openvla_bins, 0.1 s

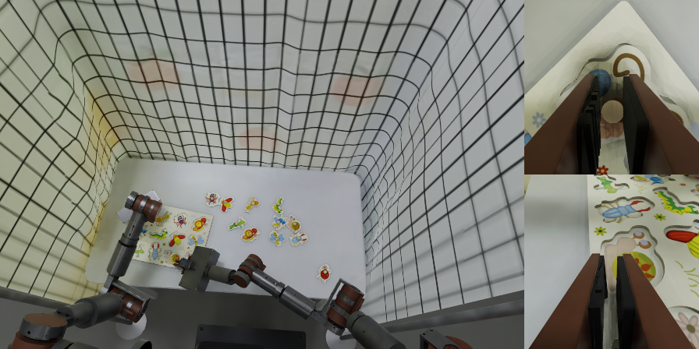R -297 321 1270, -82 -2 57, 33 -84 44, 6. L -449 140 1356, -18 22 96, 80 -54 27, 12. Camera 1311, 1 -45 -89

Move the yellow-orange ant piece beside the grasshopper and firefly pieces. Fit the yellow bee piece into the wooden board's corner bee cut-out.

128 128 128 128 128 128 13 127 128 129 129 130 129 0
